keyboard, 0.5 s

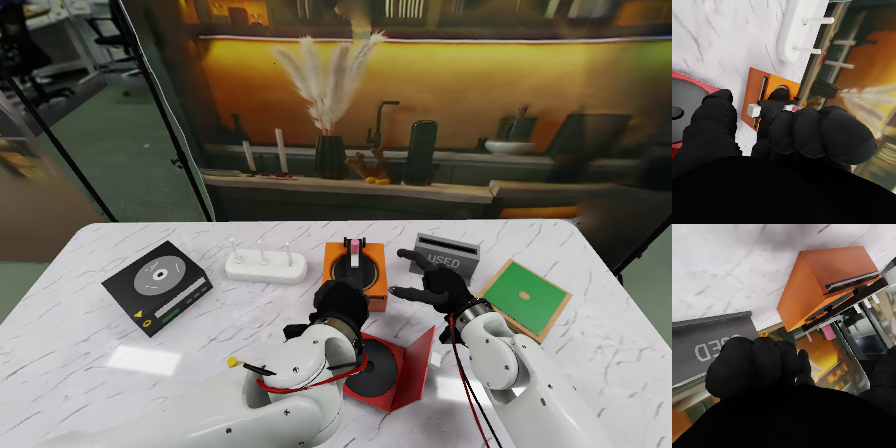R 140 598 400, -92 29 27, -30 -8 -95, 93, tips -48 -89 191, -42 -211 198, 10 -130 121, 20 -128 110, 29 -125 98. L -19 558 310, -37 88 29, 40 -13 91, 48, tips -54 129 183, -50 196 185, -16 137 116, -2 136 108, 9 134 100. Camera 702, -2 71 71, 100 2 0

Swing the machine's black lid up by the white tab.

L> d29 f49 s18 i2 e6 j17 x3
